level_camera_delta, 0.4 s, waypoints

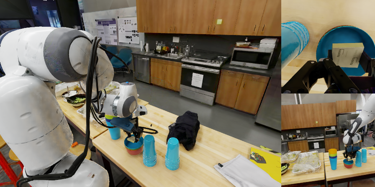R -77 609 645, 0 100 -3, -82 2 58, 50. Camera 706, -2 45 90, 100 6 0

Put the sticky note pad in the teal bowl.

R506542522504501500461
